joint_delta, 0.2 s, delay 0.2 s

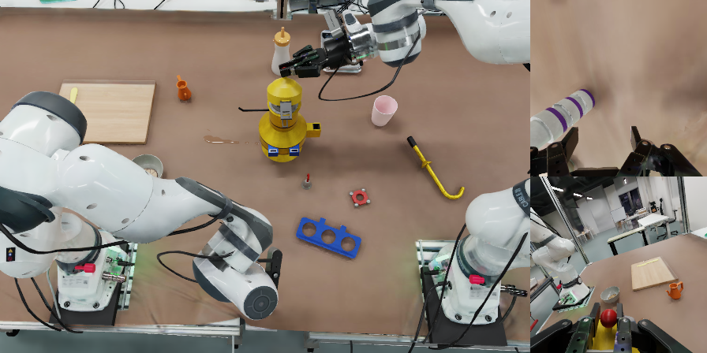R joints -15 18 51 -119 80 127 -105, 437 -10 324, -19 94 -27, 93 9 -35, 22. L joints -83 12 -19 -136 32 120 -34, -2 127 82, 48 25 -84, -88 13 -46, 67. Camera -285 17 1158, 44 2 -90, 3 -100 -1

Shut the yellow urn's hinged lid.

R475444530423621513302478
